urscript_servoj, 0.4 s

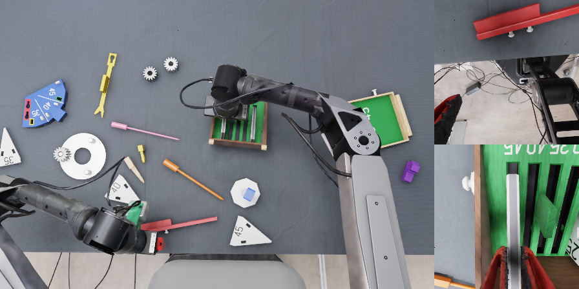R joints 28 174 -102 -9 -87 81, 456 -13 90, -9 2 -100, -13 -99 -1, 10. L joints -24 133 -20 6 89 -108, 134 196 157, -25 -6 -97, -8 -99 9, 98. Camera 279 0 995, 11 1 -99, -2 -100 -1
servoj([0.4911, 3.0425, -1.7817, -0.1494, -1.5113, 1.4166]) # right
rq_move(230) # right
servoj([-0.4127, 2.3276, -0.3498, 0.1039, 1.5466, -1.8893]) # left
rq_move(0) # left

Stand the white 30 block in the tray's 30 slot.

servoj([0.5379, 3.0252, -1.8037, -0.1037, -1.5244, 1.3836]) # right
rq_move(255) # right
